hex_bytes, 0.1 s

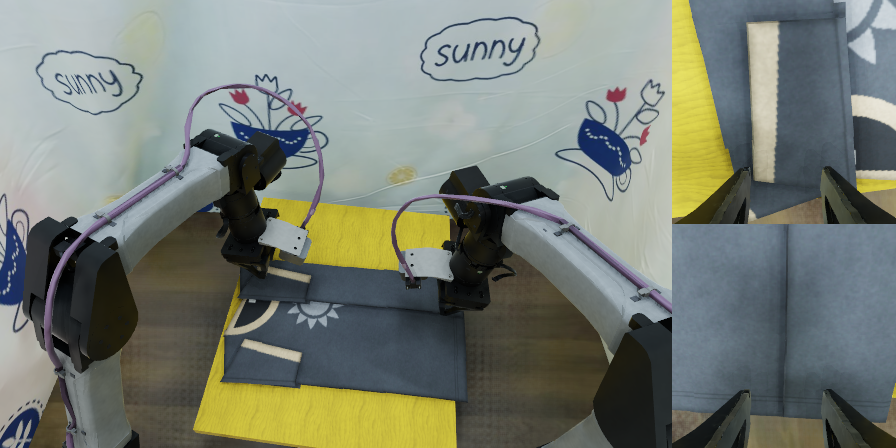R 180 653 340, -17 99 -2, 11 4 99, 36. L -125 657 411, 14 99 -10, -23 -6 -97, 36. Camera 807, 0 80 60, 100 0 0

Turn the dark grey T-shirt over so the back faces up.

7EF80084C8008008009827F47FC84C800800800989
